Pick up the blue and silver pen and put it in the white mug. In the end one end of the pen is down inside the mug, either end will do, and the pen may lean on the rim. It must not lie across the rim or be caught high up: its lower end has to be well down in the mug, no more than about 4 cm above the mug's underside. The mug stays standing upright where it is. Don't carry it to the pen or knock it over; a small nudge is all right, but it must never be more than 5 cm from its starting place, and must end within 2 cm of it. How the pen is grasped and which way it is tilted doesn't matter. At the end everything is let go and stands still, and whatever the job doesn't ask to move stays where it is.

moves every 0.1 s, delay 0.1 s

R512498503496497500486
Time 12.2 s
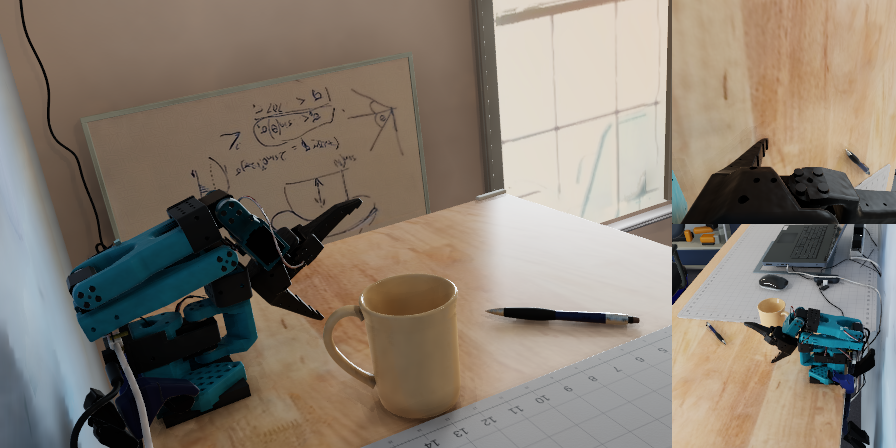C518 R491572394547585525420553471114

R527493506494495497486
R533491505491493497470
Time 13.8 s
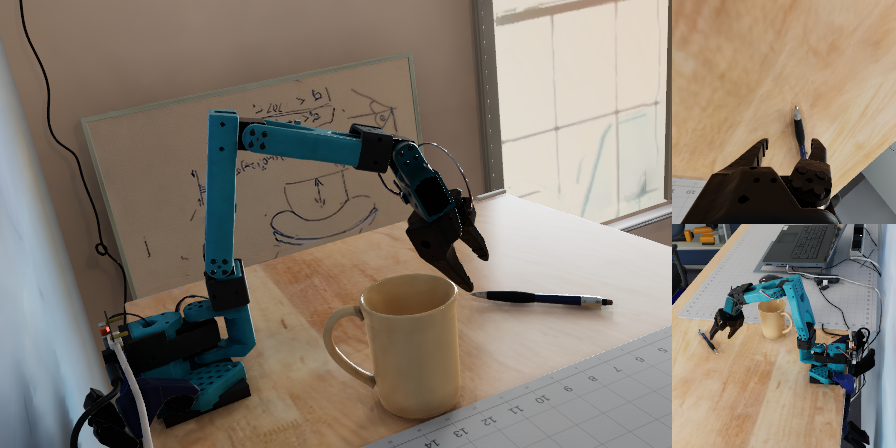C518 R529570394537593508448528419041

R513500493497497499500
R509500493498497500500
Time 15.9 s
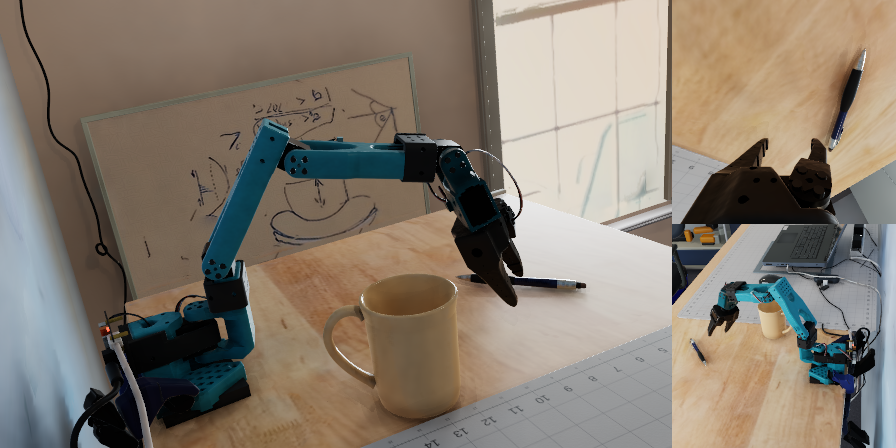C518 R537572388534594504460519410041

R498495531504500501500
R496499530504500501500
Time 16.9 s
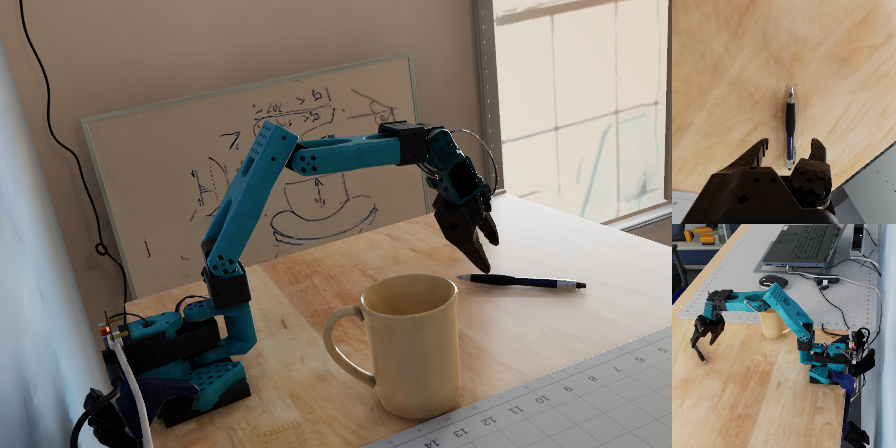C518 R534571406532594512457525414041

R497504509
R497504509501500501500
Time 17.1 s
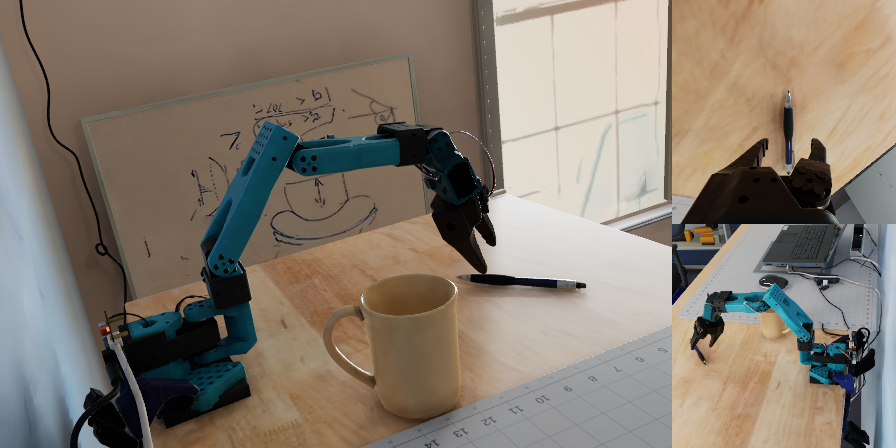C518 R534571407531594512456525414041

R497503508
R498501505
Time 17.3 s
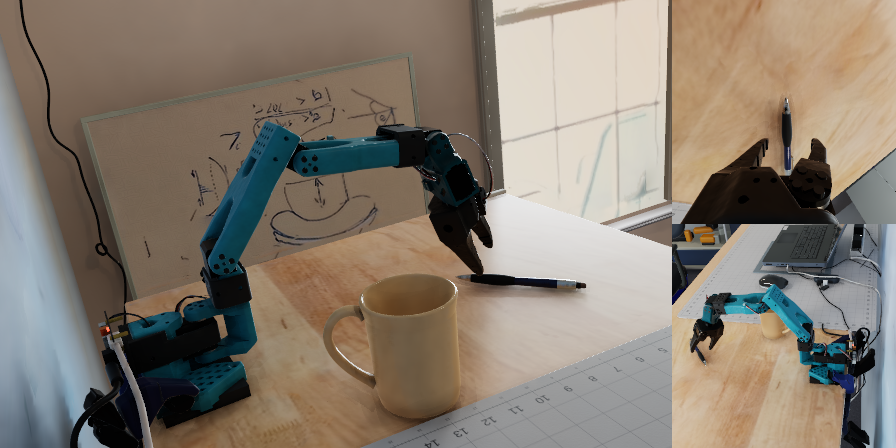C518 R533572408530595512456525414041

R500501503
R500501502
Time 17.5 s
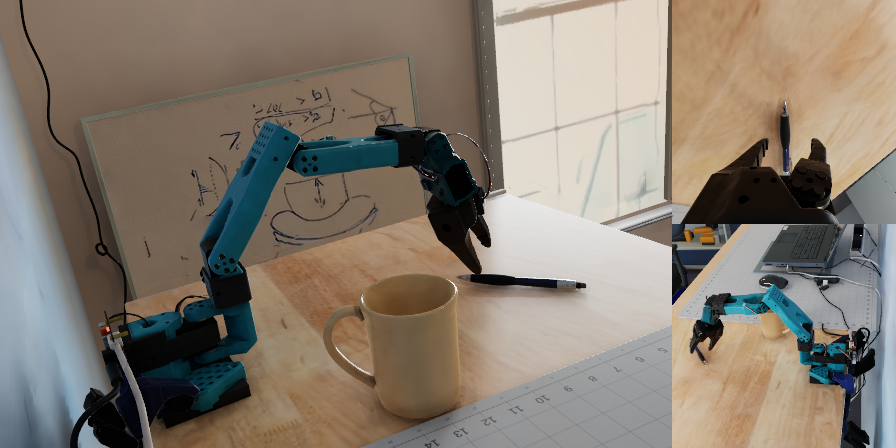C518 R533572409530595512456525414041

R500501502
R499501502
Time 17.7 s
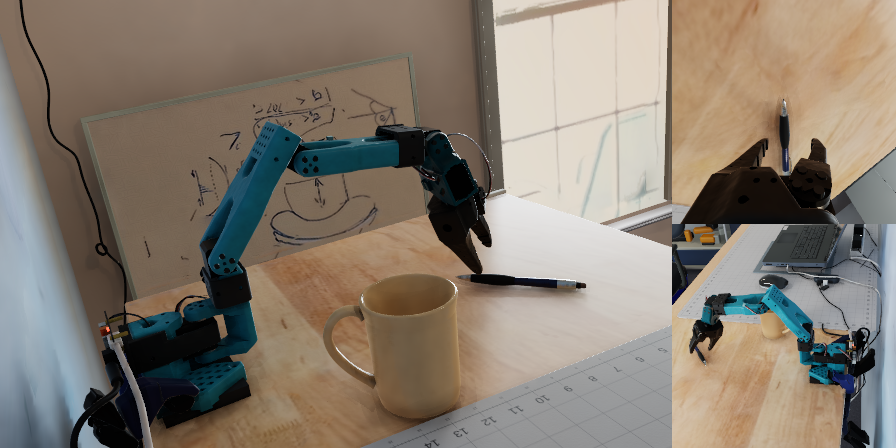C518 R533572409530595512456525414041

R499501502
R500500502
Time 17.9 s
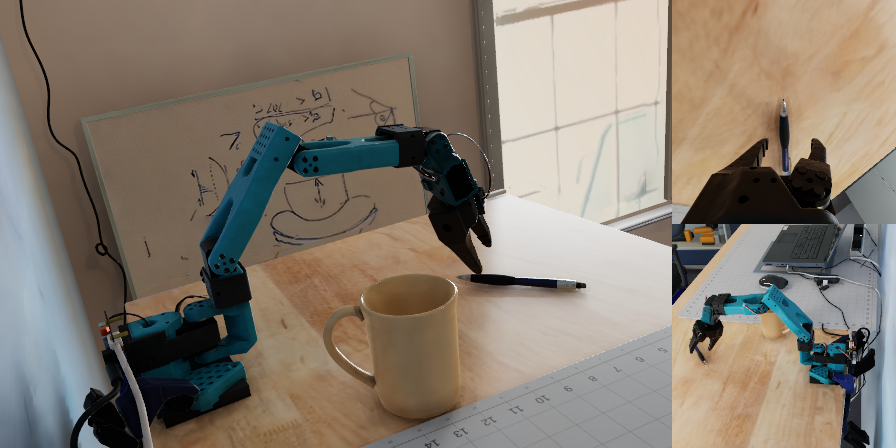C518 R533572409530595512456525414041

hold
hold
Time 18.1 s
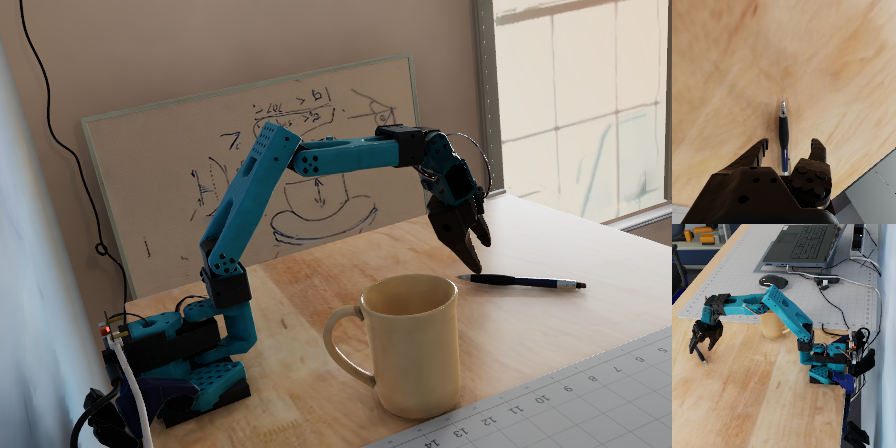C518 R533572409530595513456525414041

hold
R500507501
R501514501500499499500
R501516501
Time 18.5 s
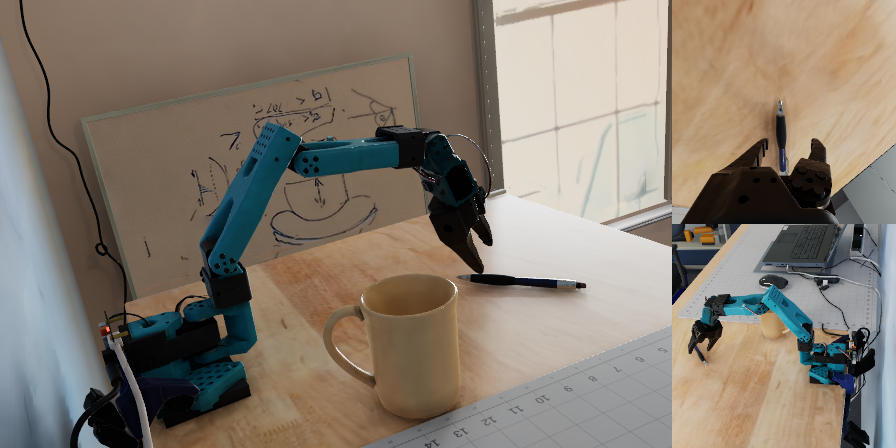C518 R534573410532594513456527414041

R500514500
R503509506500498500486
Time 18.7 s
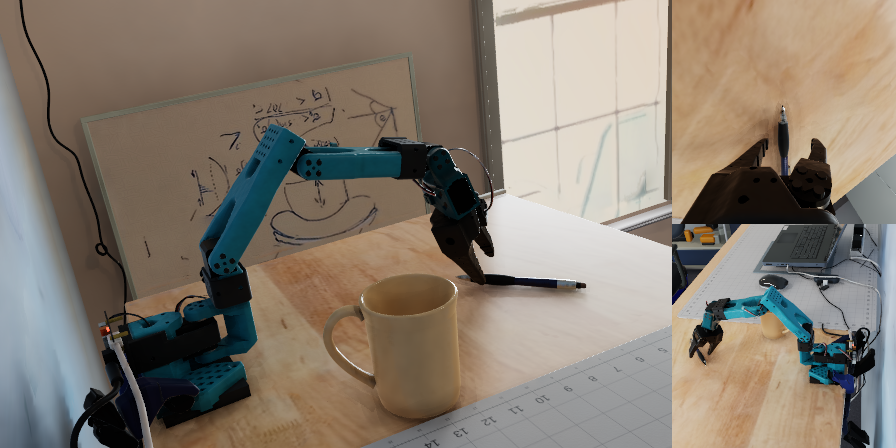C518 R534576410532594513456527414041

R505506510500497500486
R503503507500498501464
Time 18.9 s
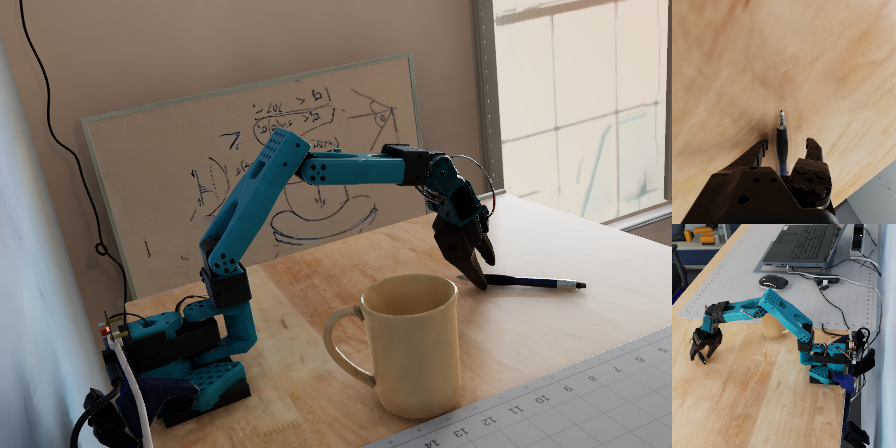C518 R535578412533593514458528414033

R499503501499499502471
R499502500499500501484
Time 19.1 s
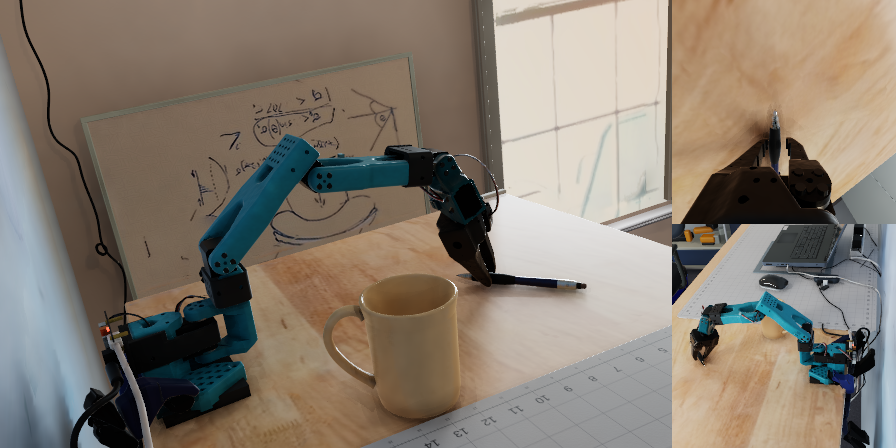C518 R536578413533593515459529413014

R498503499499500502490
R498503500499499501490
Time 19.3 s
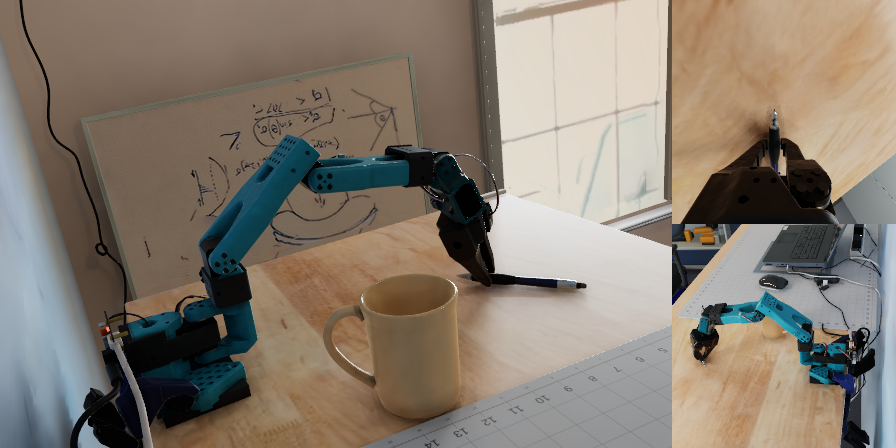C518 R536578413533593515459528413011

R498503500499499501490
R498491498501503501490
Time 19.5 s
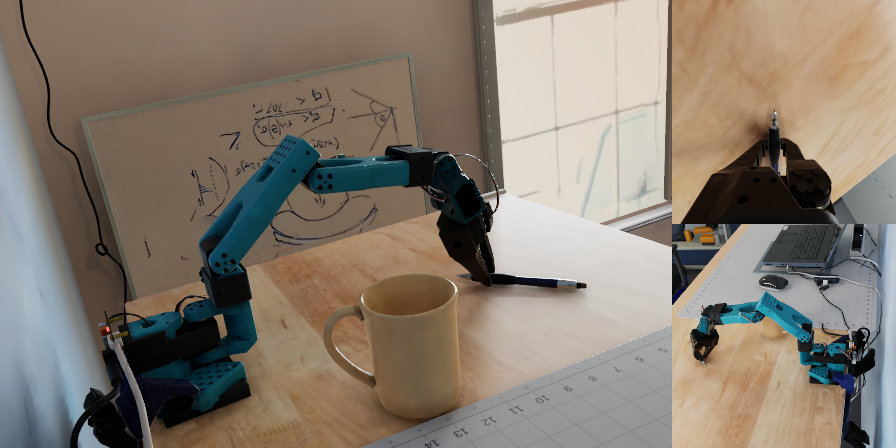C518 R536578413533593515459528413011

R498481497502506500490
R498468495504510498490
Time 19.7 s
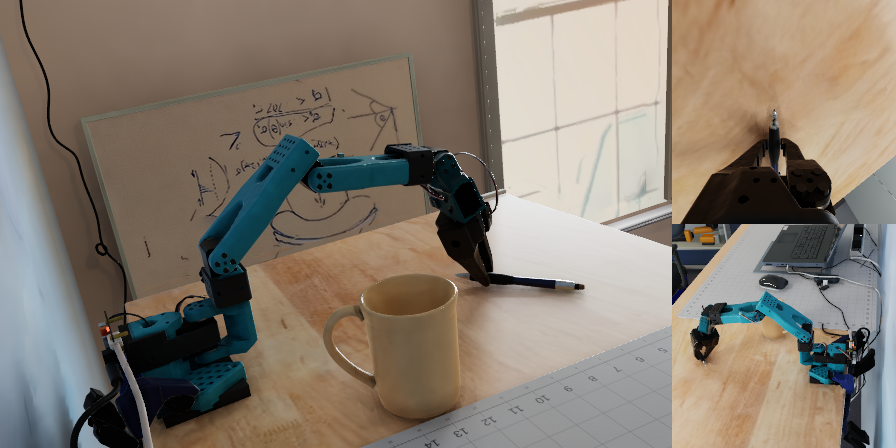C518 R535577413532594514456528414011

R499457493506513496490
R500473495504508497490
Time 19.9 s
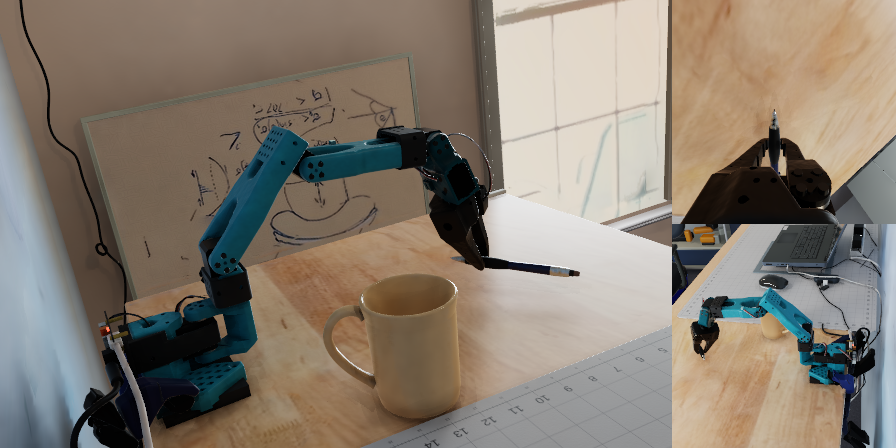C518 R534570412533593515450531419011

R501491498
R501498498
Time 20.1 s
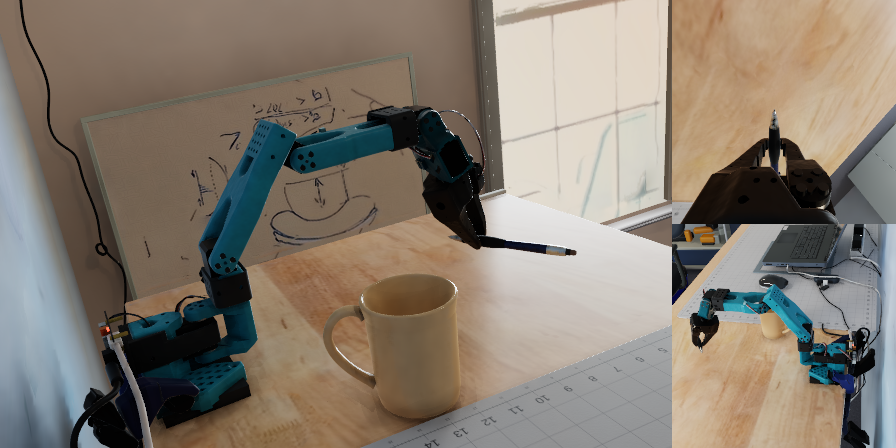C518 R534565412536592516448534421011

R501498499
R501497499
R501497499
R501498499
R501498499
hold
R502494495502506500490
R504489491504511499490
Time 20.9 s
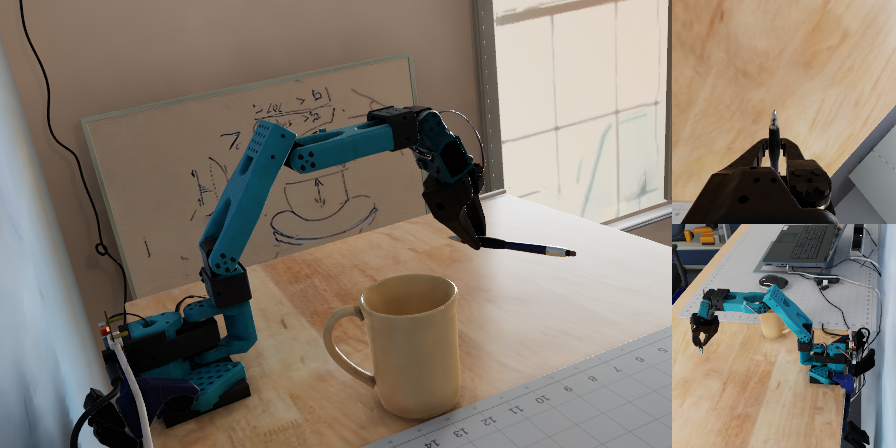C518 R534565411535592515446533423011

R505485487505514498490
R505483486506516498490
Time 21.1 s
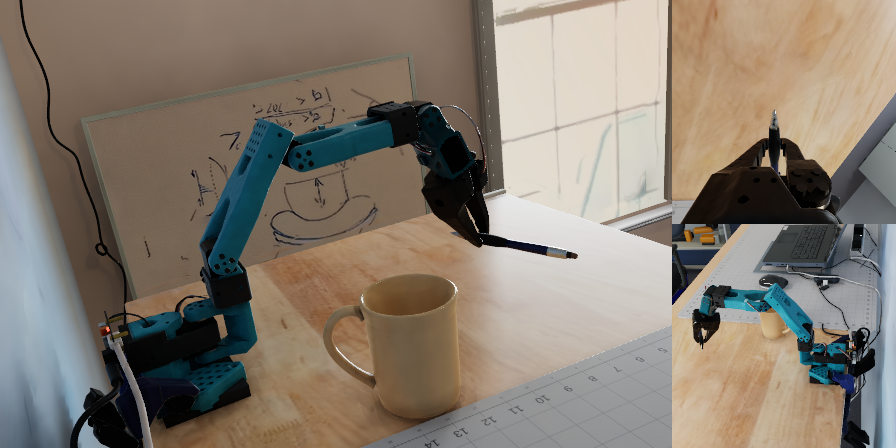C518 R535563409537592515439536429011

R504483485507517498490
R503483485507517497490
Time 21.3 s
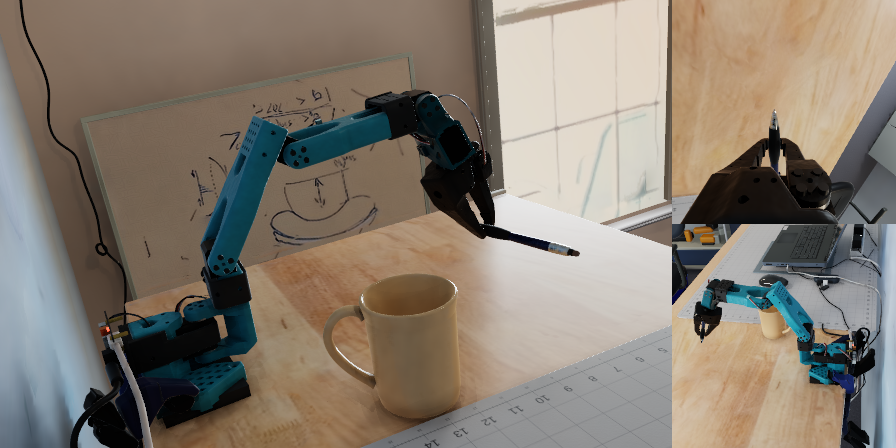C518 R536559406540591514431540439011

R502483485507516497490
R501486485507517499490
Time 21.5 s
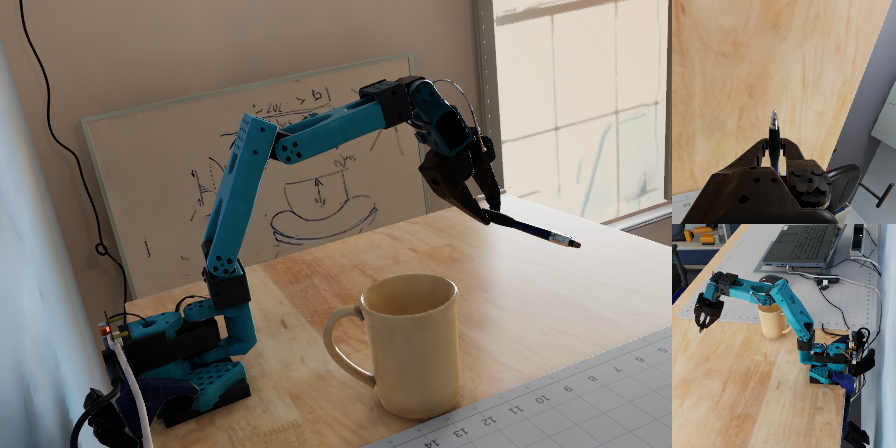C518 R537555403545588514426546451011

R501485485507517498490
R500485484507516497490
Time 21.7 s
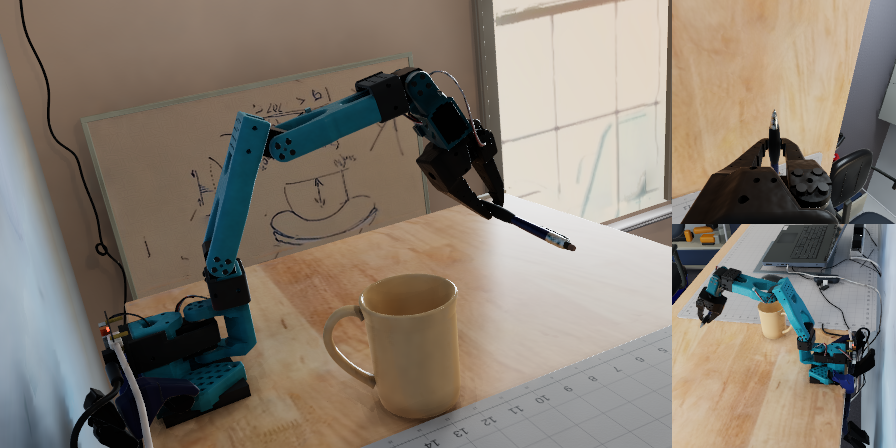C518 R537552399547587513420549464011

R499486484508517498490
R498487485508517498490
